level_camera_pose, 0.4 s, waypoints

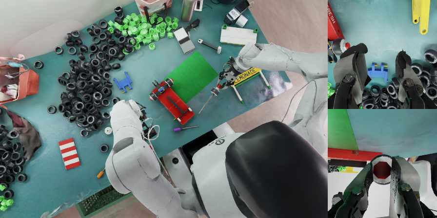R 316 1197 186, -44 75 -49, 79 6 -61, 23. L -128 1056 -4, 8 99 -9, -84 2 -55, 36. Camera 1265, 0 100 4, 100 0 0
R579799297456575451579506439023 L468764249508599491416502445036

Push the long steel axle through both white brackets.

R578799301448571452568500426000 L481772254514598485419503441034
